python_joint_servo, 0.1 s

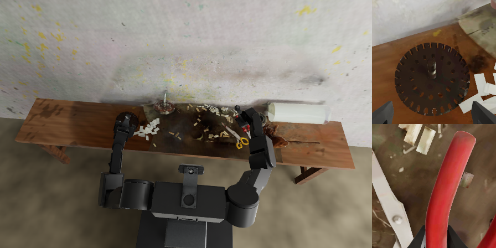R joints -53 26 36 -43 -40 29 80, 585 -310 61, 10 4 -99, 52 -85 2, 18. L joints 8 -32 9 103 17 -11 -60, 467 409 163, 79 15 -59, -6 -94 -33, 70. Camera -168 5 1327, 50 3 -87, 8 -100 1
right.servo_j([-0.925, 0.452, 0.626, -0.752, -0.701, 0.512, 1.389])
right.gripper.move(0.018)
left.servo_j([0.132, -0.562, 0.153, 1.798, 0.298, -0.193, -1.042])
left.gripper.move(0.070)

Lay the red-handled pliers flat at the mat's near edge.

right.servo_j([-0.848, 0.465, 0.622, -0.967, -0.737, 0.528, 1.446])
right.gripper.move(0.000)
